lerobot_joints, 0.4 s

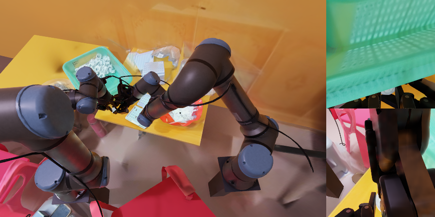R joints -33 -136 -105 10 122 -32, 389 216 18, -13 75 -64, 99 17 0, 37. L joints -88 -94 -138 -37 81 -18, 387 224 33, 6 -16 -99, 34 -92 17, 25. Camera -193 -28 964, 52 -2 -86, -6 -100 -1
{"right_j1.pos": -33.5, "right_j2.pos": -135.8, "right_j3.pos": -105.3, "right_j4.pos": 10.1, "right_j5.pos": 122.0, "right_j6.pos": -32.3, "right_grip.pos": 42, "left_j1.pos": -88.0, "left_j2.pos": -93.8, "left_j3.pos": -137.7, "left_j4.pos": -37.2, "left_j5.pos": 81.0, "left_j6.pos": -18.2, "left_grip.pos": 29}

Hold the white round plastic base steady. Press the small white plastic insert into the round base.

{"right_j1.pos": -33.5, "right_j2.pos": -135.8, "right_j3.pos": -105.3, "right_j4.pos": 10.1, "right_j5.pos": 122.0, "right_j6.pos": -32.3, "right_grip.pos": 0, "left_j1.pos": -90.3, "left_j2.pos": -94.6, "left_j3.pos": -135.9, "left_j4.pos": -38.8, "left_j5.pos": 83.7, "left_j6.pos": -20.5, "left_grip.pos": 4}
